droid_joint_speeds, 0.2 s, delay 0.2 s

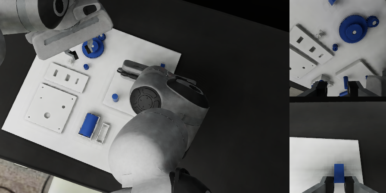R joints 49 47 -32 -118 -48 190 127, 577 -12 24, 50 -1 -87, -3 -100 0, 13. L joints 7 31 -7 -108 -19 113 14, 546 194 120, -39 -35 -85, 67 -74 0, 26. Camera 268 -56 1109, 21 6 -98, 28 -96 0

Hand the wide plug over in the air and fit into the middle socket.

[-0.12, -0.27, 0.13, -0.10, -0.09, -0.16, -0.09, 0.99, 0.00, 0.00, 0.00, 0.00, 0.00, 0.00, 0.00, 0.64]
